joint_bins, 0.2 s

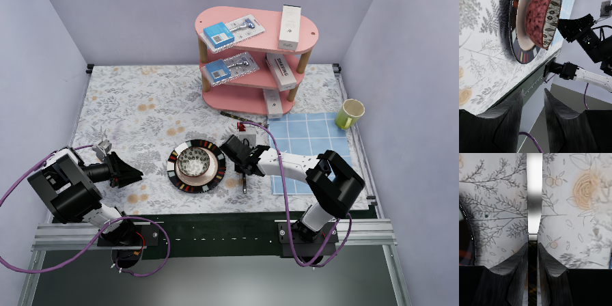R joints 50 91 49 -24 26 44, 249 -93 29, 58 -1 -81, 0 -100 2, 11. L joints 40 88 42 -73 62 31, 179 270 101, 39 -82 -41, 19 -36 91, 24. Camera -186 -13 970, 46 -3 -89, -2 -100 2

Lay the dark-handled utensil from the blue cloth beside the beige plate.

127 127 130 125 129 130 0 128 128 128 128 128 128 67
